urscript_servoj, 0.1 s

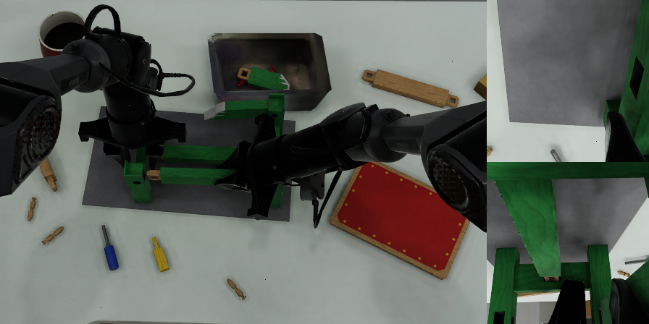R joints 30 142 -76 89 33 45, 333 54 88, 4 69 -72, -100 6 0, 15. L joints -16 142 -89 -2 54 -17, 369 183 61, -18 -1 -98, 1 -100 1, 31. Camera -23 23 955, 40 1 -92, 2 -100 0
servoj([0.5268, 2.4839, -1.3242, 1.5509, 0.5843, 0.7814]) # right
rq_move(218) # right
servoj([-0.2783, 2.4774, -1.5618, -0.0277, 0.9352, -0.2939]) # left
rq_move(176) # left

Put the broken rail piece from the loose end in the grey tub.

servoj([0.5325, 2.4923, -1.3257, 1.5414, 0.5646, 0.8044]) # right
rq_move(255) # right
servoj([-0.2799, 2.4375, -1.5777, -0.0228, 0.9962, -0.2986]) # left
rq_move(174) # left
